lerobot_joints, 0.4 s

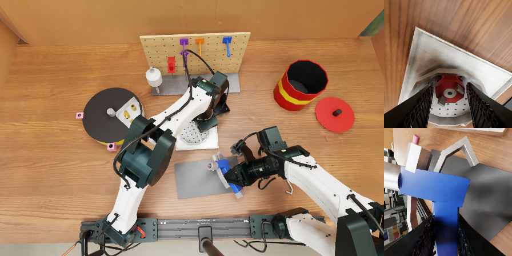R joints 13 79 30 -38 -46 -12, 155 -90 63, -12 72 -69, 38 -61 -70, 28. L joints -36 133 105 -63 0 28, 357 -12 31, -1 0 -100, -90 -44 1, 49. Camera 68 26 801, 34 0 -94, -3 -100 -1
{"right_j1.pos": 13.0, "right_j2.pos": 78.7, "right_j3.pos": 30.2, "right_j4.pos": -38.4, "right_j5.pos": -46.4, "right_j6.pos": -11.8, "right_grip.pos": 29, "left_j1.pos": -36.0, "left_j2.pos": 132.5, "left_j3.pos": 104.9, "left_j4.pos": -62.8, "left_j5.pos": 0.1, "left_j6.pos": 27.7, "left_grip.pos": 50}

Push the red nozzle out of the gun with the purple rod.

{"right_j1.pos": 13.0, "right_j2.pos": 78.7, "right_j3.pos": 30.2, "right_j4.pos": -38.4, "right_j5.pos": -46.4, "right_j6.pos": -11.8, "right_grip.pos": 0, "left_j1.pos": -36.0, "left_j2.pos": 128.8, "left_j3.pos": 112.9, "left_j4.pos": -71.3, "left_j5.pos": 0.2, "left_j6.pos": 27.7, "left_grip.pos": 51}
